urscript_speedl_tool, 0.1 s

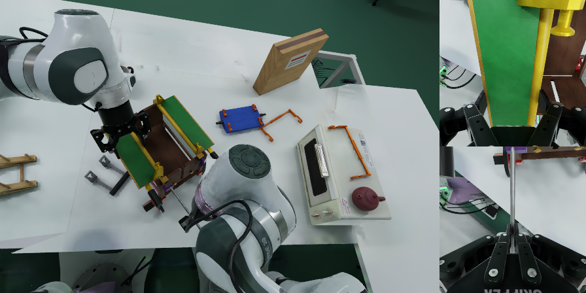R 50 646 87, -17 98 -13, 75 21 62, 7. L -139 607 263, 17 93 -34, 80 7 59, 72. Camera 868, 17 89 43, 98 -19 0

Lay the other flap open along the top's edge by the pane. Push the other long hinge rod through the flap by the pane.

speedl(in_tool([0.000, 0.000, 0.000, 0.00, 0.00, 0.00]), a=5) # right
rq_move(255) # right
speedl(in_tool([-0.004, -0.004, -0.002, 0.03, 0.00, 0.04]), a=5) # left
rq_move(162) # left
